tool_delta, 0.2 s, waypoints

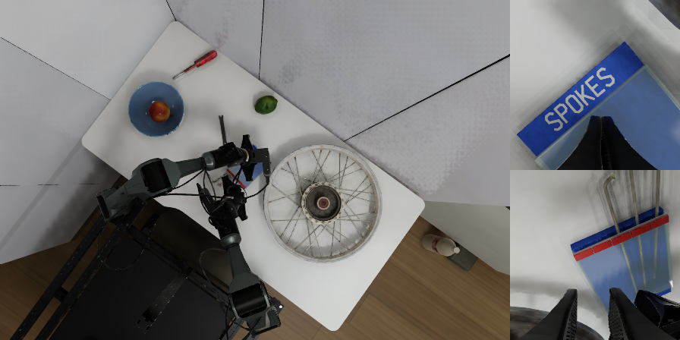R -52 1276 -9, 16 94 31, -41 -22 89, 19. L 5 1341 109, 34 94 2, 7 0 -100, 0. Camera 1371, 0 100 5, 100 0 0

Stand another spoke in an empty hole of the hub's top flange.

R524525514510489467499 L490504513499497501500
